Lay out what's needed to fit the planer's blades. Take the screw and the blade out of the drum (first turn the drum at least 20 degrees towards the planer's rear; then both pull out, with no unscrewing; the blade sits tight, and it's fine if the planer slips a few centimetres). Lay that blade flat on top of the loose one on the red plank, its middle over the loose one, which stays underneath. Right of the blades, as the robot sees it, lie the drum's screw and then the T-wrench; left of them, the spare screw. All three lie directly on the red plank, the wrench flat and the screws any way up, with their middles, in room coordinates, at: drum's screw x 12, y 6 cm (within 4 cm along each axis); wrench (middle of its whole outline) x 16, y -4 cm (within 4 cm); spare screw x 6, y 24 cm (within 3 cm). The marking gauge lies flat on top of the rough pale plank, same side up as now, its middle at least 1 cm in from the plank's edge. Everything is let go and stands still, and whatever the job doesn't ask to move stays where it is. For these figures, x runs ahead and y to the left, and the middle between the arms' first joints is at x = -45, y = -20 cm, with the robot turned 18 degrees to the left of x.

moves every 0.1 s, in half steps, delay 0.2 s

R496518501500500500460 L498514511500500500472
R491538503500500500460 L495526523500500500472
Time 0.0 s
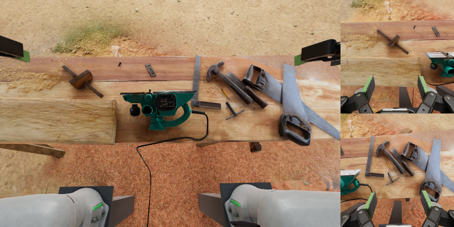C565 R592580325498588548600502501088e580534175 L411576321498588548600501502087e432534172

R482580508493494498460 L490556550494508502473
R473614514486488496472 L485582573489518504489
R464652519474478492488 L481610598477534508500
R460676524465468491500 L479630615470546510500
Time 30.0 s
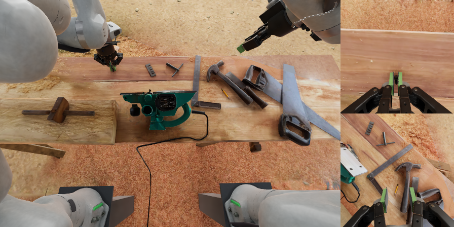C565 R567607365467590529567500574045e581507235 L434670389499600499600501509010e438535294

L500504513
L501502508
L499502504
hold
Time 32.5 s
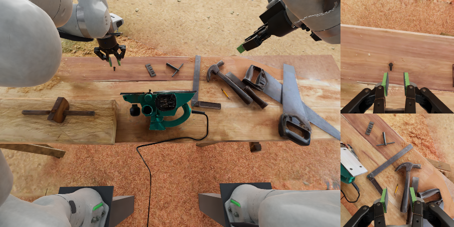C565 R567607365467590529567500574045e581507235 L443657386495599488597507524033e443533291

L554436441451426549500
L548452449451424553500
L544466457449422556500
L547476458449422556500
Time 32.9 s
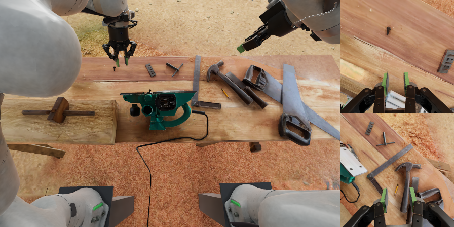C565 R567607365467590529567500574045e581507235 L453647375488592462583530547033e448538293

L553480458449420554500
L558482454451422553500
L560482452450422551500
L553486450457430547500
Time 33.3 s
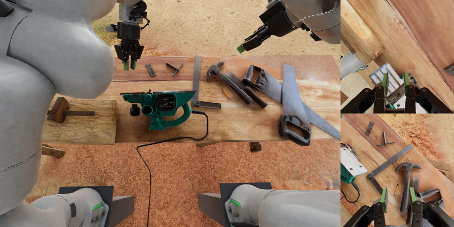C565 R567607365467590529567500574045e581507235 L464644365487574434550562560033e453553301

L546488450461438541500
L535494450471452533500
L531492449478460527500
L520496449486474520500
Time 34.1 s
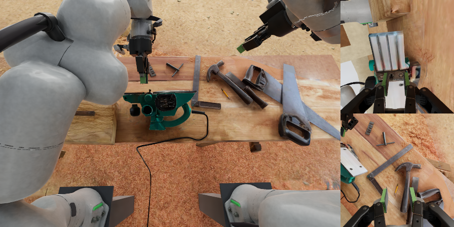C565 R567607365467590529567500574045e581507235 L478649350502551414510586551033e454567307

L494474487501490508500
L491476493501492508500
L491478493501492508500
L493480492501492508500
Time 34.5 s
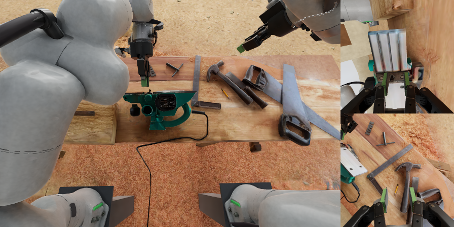C565 R567607365467590529567500574045e581507235 L479648349502551414510586551033e455565306

L493480492501492508500
L493480492501492508500
L493480492501492508500
L493480492501492508500
L493482492500494506500
L493486492499496504500
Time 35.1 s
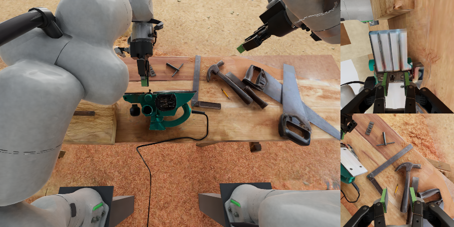C565 R567607365467590529567500574045e581507235 L479647349503551414508586551033e455564306

L491494493
L492502494
L492506494
L492506496
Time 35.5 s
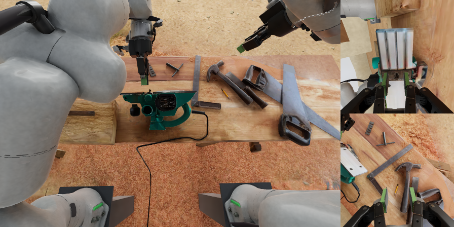C565 R567607365467590529567500574045e581507235 L479645348504551414506585552033e454561305

L491506499
L491504499
L491504499
L491504499
L491504499
L491504499
L491502499
L493506492499498503466
L494510483501496502466
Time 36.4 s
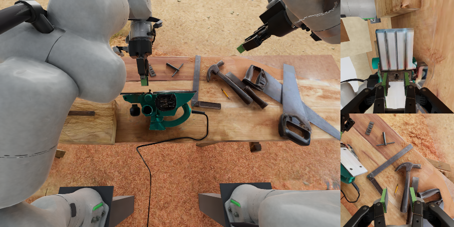C565 R567607365467590529567500574045e581507235 L479645348504551414505586551033e454561305

L496512476501496502466
L499512473501498502483
L501508472
L504508475
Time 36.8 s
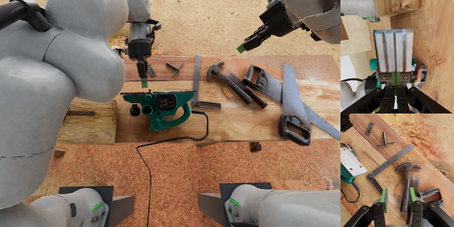C565 R567607365467590529567500574045e581507235 L478648346506551414504586551000e455558304

L506506481
L507504485
L510502492
L513500495
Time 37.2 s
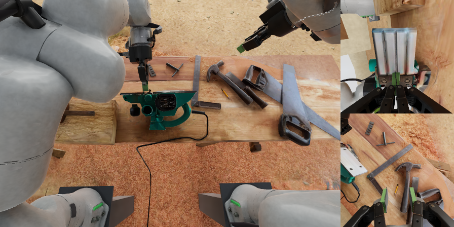C565 R567607365467590529567500574045e581507235 L480648343506551414504586551000e456556303

L515500499
L515500501
L515500501
L515500501
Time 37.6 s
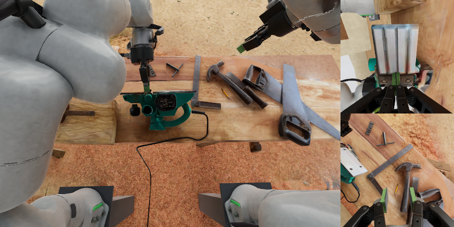C565 R567607365467590529567500574045e581507235 L481648342505551414504586552000e456556302

L513500502
L513500502
L512500504
L511500502
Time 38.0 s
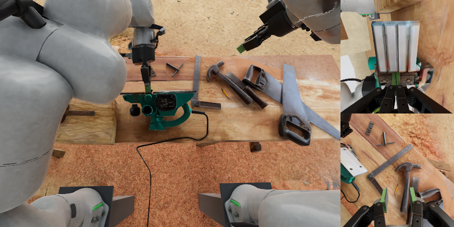C565 R567607365467590529567500574045e581507235 L482648342505552414504586552000e456556302

L510502503
L510502503
L510502503
L510502503
L510502503
L510502503
L508502504
L506502504
L503502503
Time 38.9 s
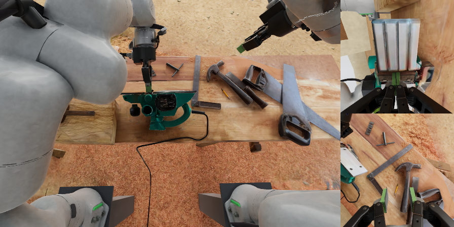C565 R567607365467590529567500574045e581507235 L483648342505552415503585552000e457556302

L503504501
L501504502
L501504502
L501504502
L501504502
L501504502
L501504502
L501504502
L501504502
L499504503
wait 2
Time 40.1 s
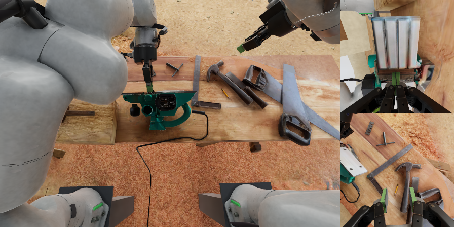C565 R567607365467590529567500574045e581507235 L484648342505552415504585552000e457556302

hold
hold
hold
hold
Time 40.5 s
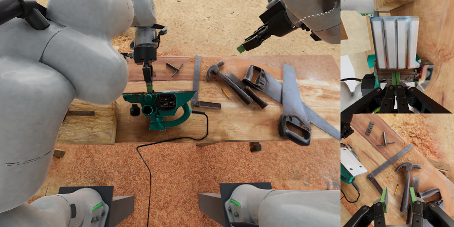C565 R567607365467590529567500574045e581507235 L484648343505552414504586552000e457557302

L499500498500500500524
L499500498500502500524
L504500499500502500524
L505498496498502501511
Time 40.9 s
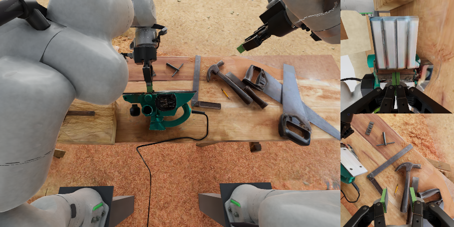C565 R567607365467590529567500574045e581507235 L484649343505552414504585552018e457557302

L509496497
L513496495
L516496497
L514494497
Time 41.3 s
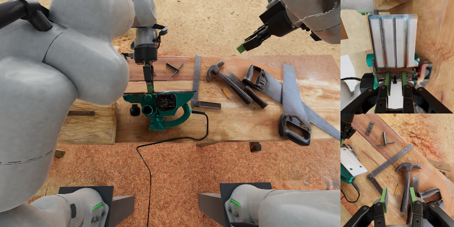C565 R567607365467590529567500574045e581507235 L485649343506551414504586551024e457558303

L510494499
L508494497
L505494496
L503494497
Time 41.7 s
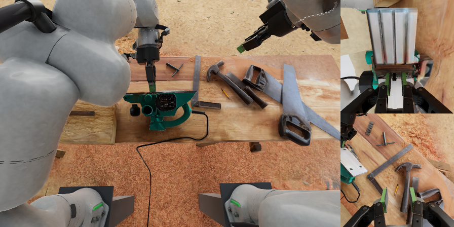C565 R567607365467590529567500574045e581507235 L487649343505551414504586551024e458559303

L502494495
L501494496
L501494496
L501494496
L501494496
L501494496
L501494496
L499496496
L499496496
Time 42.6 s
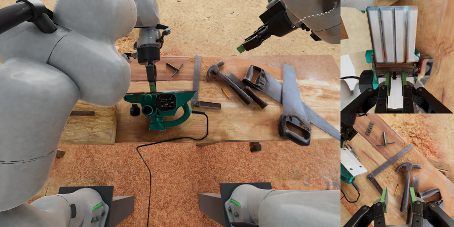C565 R567607365467590529567500574045e581507235 L488649343505551414504586551024e458559303

L497498497
L497498497
L497498497
L497498497
L497498497
L497498497
L497498497
L497498497501502502476
L495498498500502500476
L495498498500502500476
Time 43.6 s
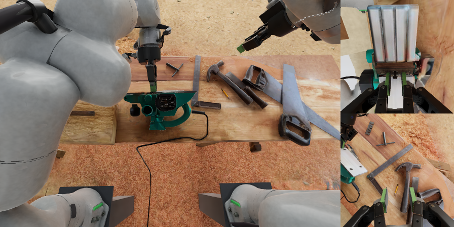C565 R567607365467590529567500574045e581507235 L488648343505551414504586551017e458559303

L496500499502500499490
L498500501502500499490
L503500501502500499490
L506496506
L510494509
L514490516
L518486521
L522484526
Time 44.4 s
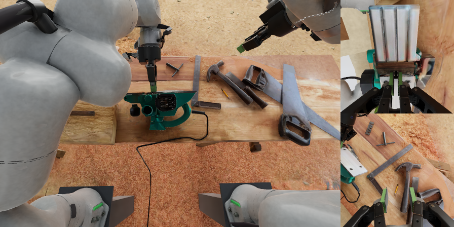C565 R567607365467590529567500574045e581507235 L488648343504551414504586551010e458559303

L518484528
L514486527
L510488528
L509494531
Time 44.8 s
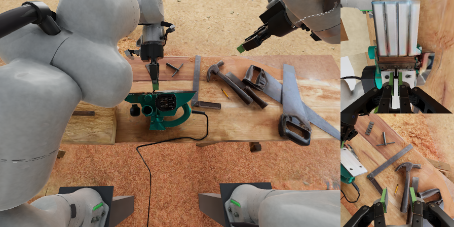C565 R567607365467590529567500574045e581507235 L490645344502551414504586551010e458561303

L506498530
L503500528
L505502526501496496490
L504502524501496496490
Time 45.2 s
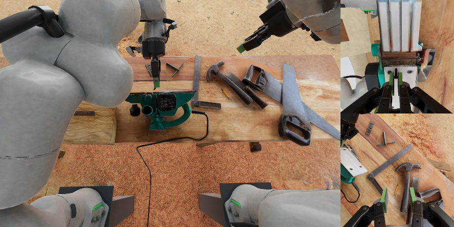C565 R567607365467590529567500574045e581507235 L491644346502551414504586551010e458563304

L505504521501494496490
L504504518501494496490
L503504516501494496490
L503504516501494496490
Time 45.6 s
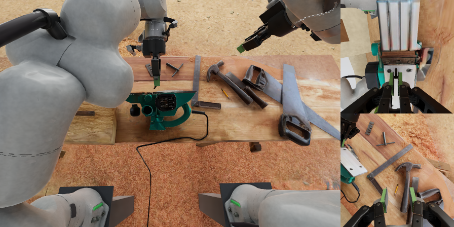C565 R567607365467590529567500574045e581507235 L491644347501551414503586551010e458564305

L503504516501494496490
L503504516501494496490
L503504516501494496490
L503504516500494494490
L503504514499496496490
L501502510
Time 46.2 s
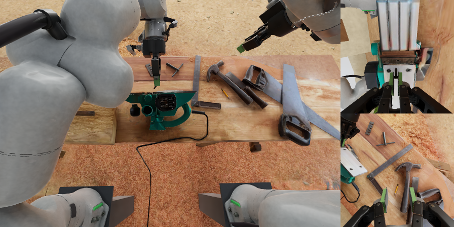C565 R567607365467590529567500574045e581507235 L492644348502552414503586552010e457565305

L502502506
L506502504
L506500504
L503500503
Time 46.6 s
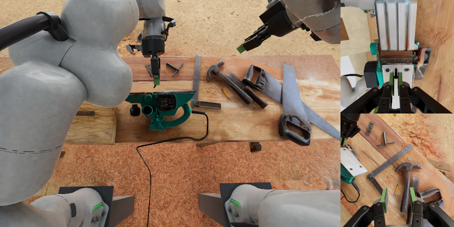C565 R567607365467590529567500574045e581507235 L491644348503551414503586551010e457567306

L503498503
L503500503
L503500503
L503500503
L503500503
L503500503
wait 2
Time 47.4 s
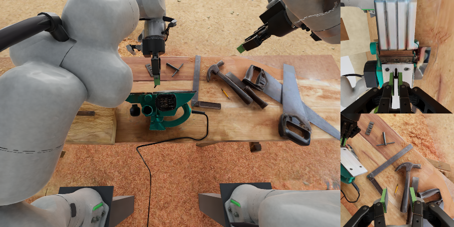C565 R567607365467590529567500574045e581507235 L492644349503551414503586551010e457567306

hold
hold
hold
hold
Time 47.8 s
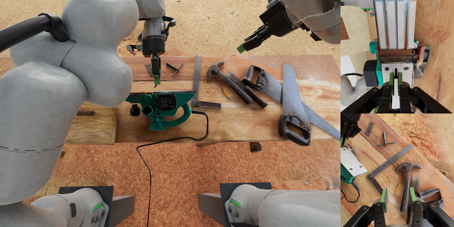C565 R567607365467590529567500574045e581507235 L492644349504551414504586551010e457568306

hold
L499496515502500499490
L498492530504500501490
L495496553515502506490
L495504572525504512490
L494514587543508521490
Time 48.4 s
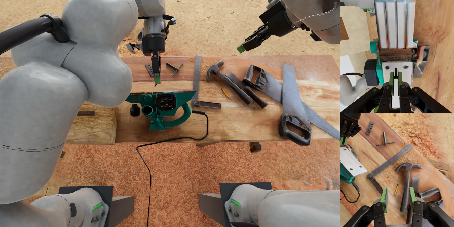C565 R567607365467590529567500574045e581507235 L492643352504553415503585553010e456569307

L489522597557514529490
L485532609573518540490
L487532615584520547490
L486528606584520547490
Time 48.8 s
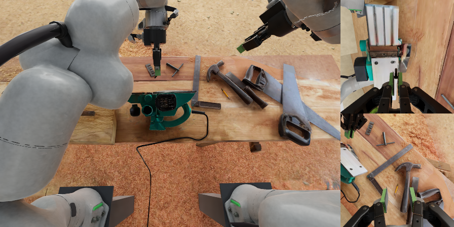C565 R567607365467590529567500574045e581507235 L492648368494574433495566575010e460570305

L481522593579520545490
L472522573564516537490
L467526562552514533490
L462540555535510522490
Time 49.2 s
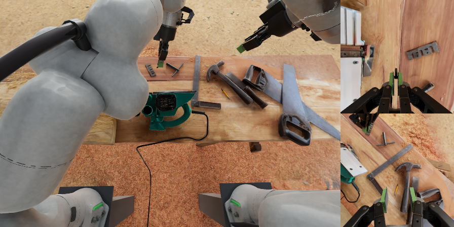C565 R567607365467590529567500574045e581507235 L494653383475590465491534594010e468566300

L463552559522508516490
L466556550514508510490
L470560547510508509490
L478550539508508510490
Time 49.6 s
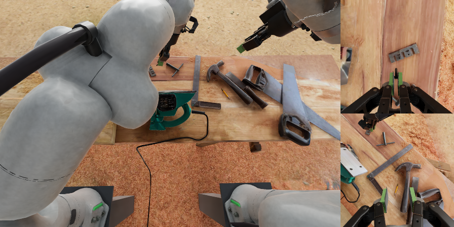C565 R567607365467590529567500574045e581507235 L492661389468592477491521597010e472565297

L485536531507508508490
L490520527506508506490
L493510522506508504490
L493500522506506504490
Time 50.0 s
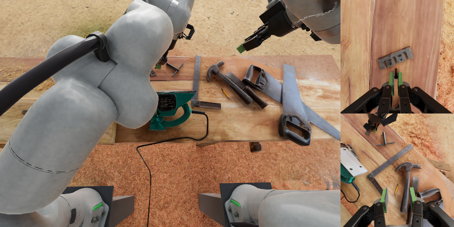C565 R567607365467590529567500574045e581507235 L490669391466591477491521597010e471571299

L490498520506506504490
L489498518506506504490
L491498516506506504490
L490498514506506504490
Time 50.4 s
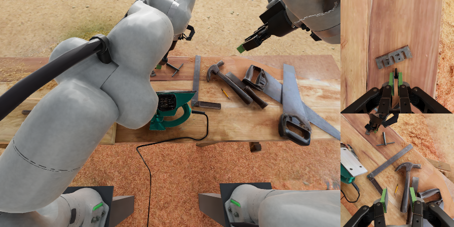C565 R567607365467590529567500574045e581507235 L490669392466591478491520598010e471573300

L490498514506506504490
L490498514506508504490
L490498514505508502490
L490498514505508502490
L490498514505508502490
L490498514505508502490
L490498514505508502490
L489498510503506503490
L491498503501506504490
L492498501
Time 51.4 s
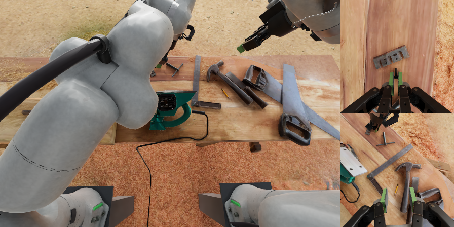C565 R567607365467590529567500574045e581507235 L490669394465592481491517598010e471573300

L493498498
L495498498
L495498498
L495498498
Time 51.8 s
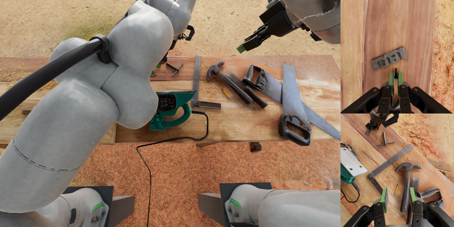C565 R567607365467590529567500574045e581507235 L489669394464591481492517598010e471573300

L495498498
L495498498
L497498497
L497498497
L499498496
L499498496
L499498496
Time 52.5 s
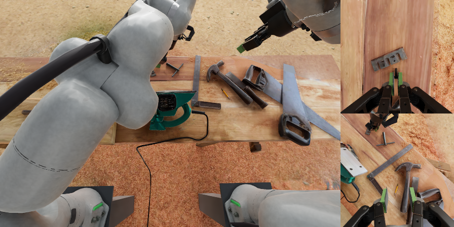C565 R567607365467590529567500574045e581507235 L489669394464591481493517598010e471573300

L499498496
L499498496500500500540
L499496496500500500540
L501496497500500500540
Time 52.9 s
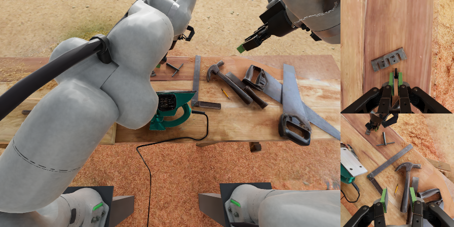C565 R567607365467590529567500574045e581507235 L489669394464591482493517598015e472572300

L502496499500500500540
L503474501500500500540
L503456501500500500540
L502428493495498498528
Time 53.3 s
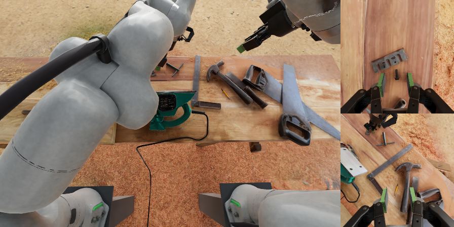C565 R567607365467590529567500574045e581507235 L488670394463591481494518598059e472571299

L500406481490496495515
L493396456475494488500
L489394438461490480500
L486406410443486469500
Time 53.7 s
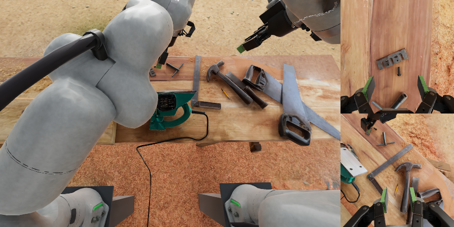C565 R567607365467590529567500574045e581507235 L488658391465590476493523597087e469567300

L490420391431482458500
L492438380422480453500
L494452373419480450500
L497468374425482454500
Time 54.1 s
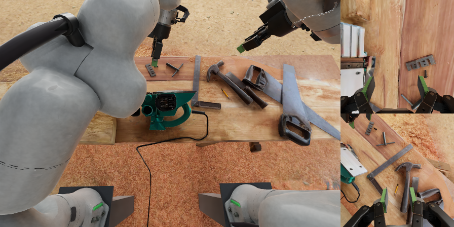C565 R567607365467590529567500574045e581507235 L484646373482581444492556583087e462564302

L501482379432484458500
L504498391446486466500
L508508396455488473500
L512510411470492481500
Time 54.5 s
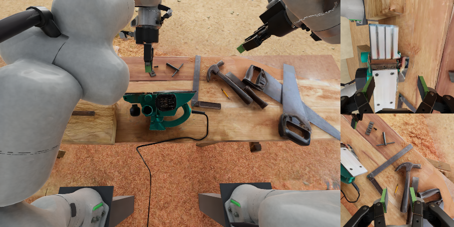C565 R567607365467590529567500574045e581507235 L482645357498562421499579562087e455564306

L512506426483494487500
L513494453492494490500
L513486476499492492500
L514480493502492493500
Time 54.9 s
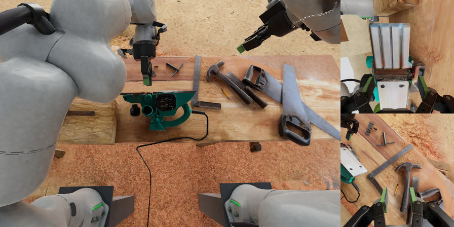C565 R567607365467590529567500574045e581507235 L482649345502551414503586551087e454561305

L513482502502492495500
L513486506502494495500
L513490506501494496500
L513492508501494496500
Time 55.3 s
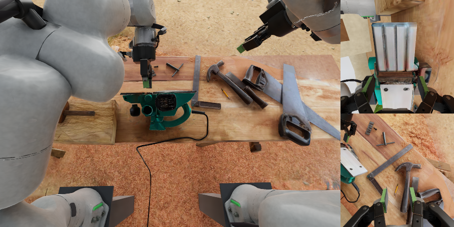C565 R567607365467590529567500574045e581507235 L482648343503551414503586551087e455558304

L513492508501494496500
L511492509501494496500
L511492509501494496500
L511492509501494496500
L511492509501494496500
L512492511501494496500
L510492509501494496500
L506494511
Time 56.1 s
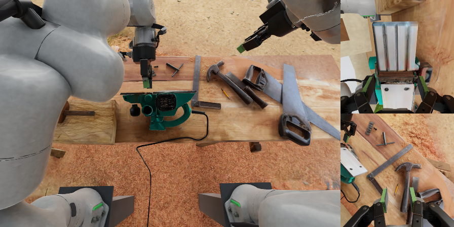C565 R567607365467590529567500574045e581507235 L483648343504551414503586551087e455558304

L503494509
L501494510
L501496510
L501496510
L501496510
L501496510
L501496510
L501496508
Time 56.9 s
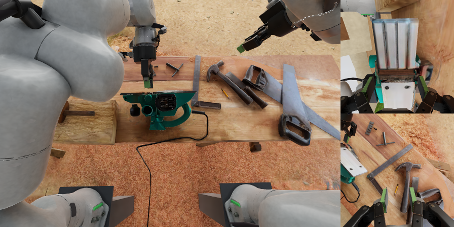C565 R567607365467590529567500574045e581507235 L483648343505550414504586551087e454558304

L501496508
L502496506
L501498504
hold
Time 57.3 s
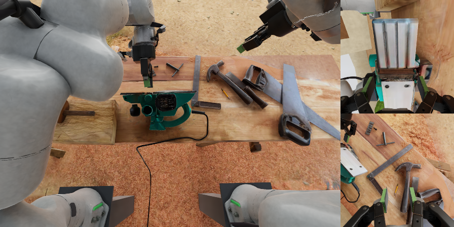C565 R567607365467590529567500574045e581507235 L483647344506551414504586551087e454557304

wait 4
L503502497503502501500
L503506490
L503510484
L503512478
L503512473
L501510472
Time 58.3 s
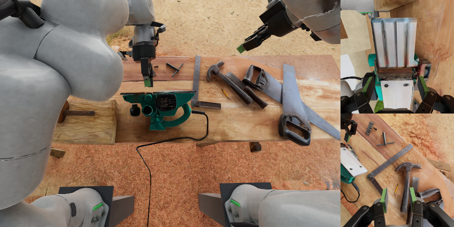C565 R567607365467590529567500574045e581507235 L483648344506552415504585552087e454557303

L501508472
L499508473
L500508475
L498508475
